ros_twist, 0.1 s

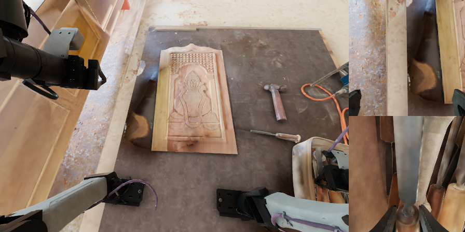R 85 -469 74, -12 3 -99, -14 -99 -2, 21. L 282 274 308, 48 0 -88, -1 -100 -1, 90. Camera 60 0 601, 40 7 -91, 9 -100 -4

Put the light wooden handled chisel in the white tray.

right_twist: {linear: {x: 0.000, y: 0.000, z: 0.000}, angular: {x: 0.00, y: 0.00, z: 0.00}}
right_gripper: {position: 0.000}
left_twist: {linear: {x: 0.000, y: 0.000, z: 0.000}, angular: {x: 0.00, y: 0.00, z: 0.00}}
left_gripper: {position: 0.090}
